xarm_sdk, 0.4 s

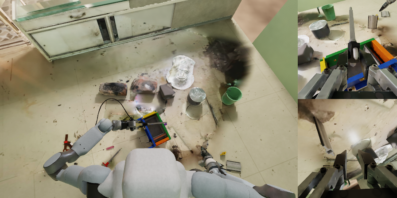R 216 -432 178, 68 -2 -73, 43 82 38, 21. L 373 24 299, 14 -91 -39, -98 -8 -15, 19. Camera 46 15 1509, 41 -2 -91, 0 -100 2
right.set_servo_cartesian([216.1, -431.6, 178.5, 152.7, 34.8, 136.1])
right.set_gripper_position(180)
left.set_servo_cartesian([372.7, 24.4, 298.8, -158.8, -65.3, -104.6])
left.set_gripper_position(160)

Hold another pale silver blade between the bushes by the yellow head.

right.set_servo_cartesian([202.5, -465.8, 158.9, 170.9, 42.8, 154.1])
left.set_servo_cartesian([372.5, 24.4, 298.6, -158.6, -65.3, -104.7])
left.set_gripper_position(0)
